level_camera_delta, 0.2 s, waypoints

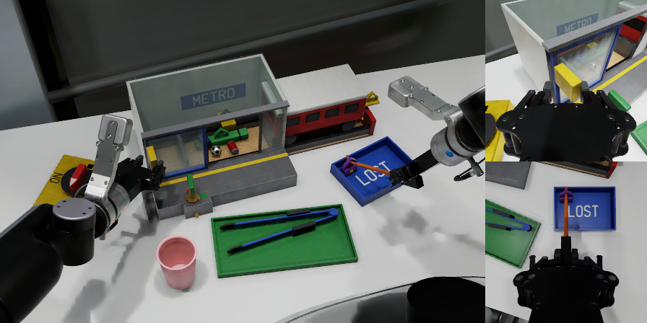R 283 814 660, -22 91 36, 86 0 52, 15. L -168 829 696, 28 42 86, 95 0 -31, 32. Camera 951, 0 76 65, 100 0 0

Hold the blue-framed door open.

R500508499500500500485 L500500500500500500499
